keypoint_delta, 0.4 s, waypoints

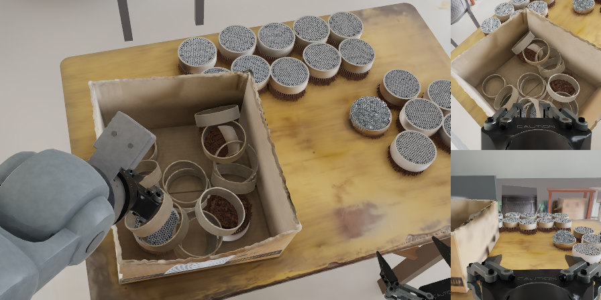R 335 707 254, -25 28 93, 96 -1 27, 101. L -78 613 303, 16 85 50, 83 16 -54, 29. Camera 870, 5 86 51, 100 -6 0

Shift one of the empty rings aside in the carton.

L584615547485510487498508488
